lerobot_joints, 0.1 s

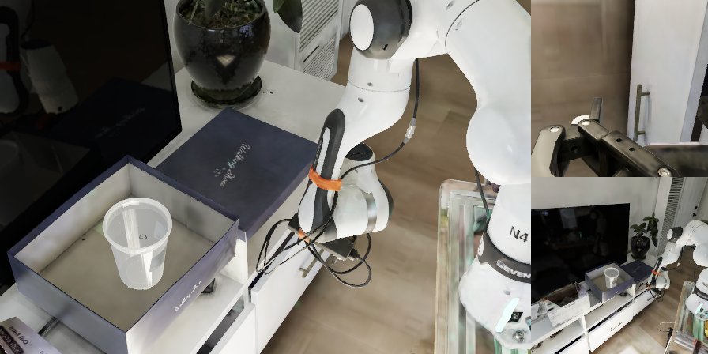R joints -56 80 9 -112 3 201 48, 325 -314 322, 19 -5 -98, 94 -28 20, 87. Camera 218 695 1490, 16 -72 -68, -98 -22 0
{"j1.pos": -56.5, "j2.pos": 79.6, "j3.pos": 8.9, "j4.pos": -112.4, "j5.pos": 3.3, "j6.pos": 201.3, "j7.pos": 48.4, "grip.pos": 100}

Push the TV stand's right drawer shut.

{"j1.pos": -55.5, "j2.pos": 77.6, "j3.pos": 8.1, "j4.pos": -115.0, "j5.pos": 4.9, "j6.pos": 201.6, "j7.pos": 49.6, "grip.pos": 100}
